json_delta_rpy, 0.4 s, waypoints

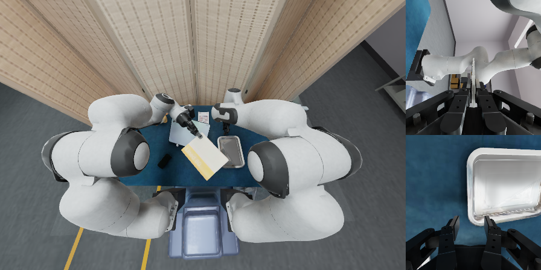R 497 -164 98, -29 1 -96, -96 -5 29, 40. L 370 15 309, -73 -68 0, 0 1 100, 5. Camera 140 -15 884, 38 2 -93, 2 -100 -1

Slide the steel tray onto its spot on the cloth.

{"right": {"position": {"x": -1.4, "y": -6.8, "z": -25.0}, "rotation": {"roll": -1.6, "pitch": -1.9, "yaw": 2.6}}, "left": {"grip": 0.00}}
